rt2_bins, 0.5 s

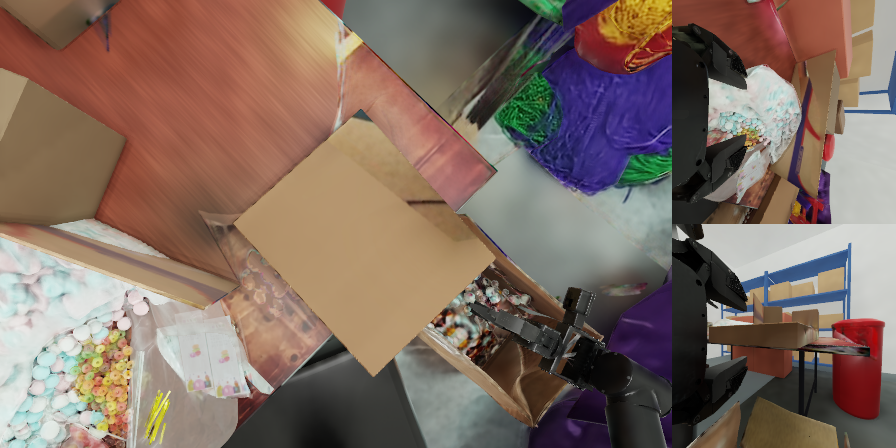R 208 -421 30, 75 66 0, 0 -1 -100, 82. L 268 442 269, 76 -33 -57, -39 -92 2, 82. Camera 433 -155 841, 2 -9 -100, -36 -93 8

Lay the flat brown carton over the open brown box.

0 148 146 127 128 128 128 1 128 128 128 128 128 128 0
